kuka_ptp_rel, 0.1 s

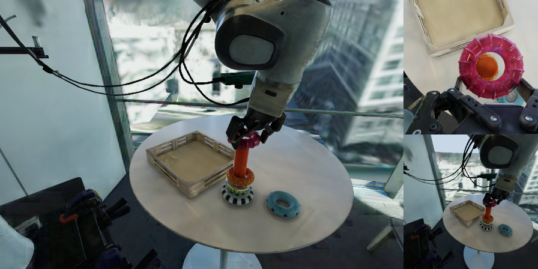R joints 0 22 -24 -109 34 122 66, 595 -163 216, 10 32 -94, 95 -31 0, 86. Camera 207 -444 489, 55 69 -47, 78 -62 0

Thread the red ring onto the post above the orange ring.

PTP_REL {A1 -0.31, A2 0.71, A3 0.30, A4 0.23, A5 0.39, A6 0.35, A7 -0.38}
GRIP(61.1)
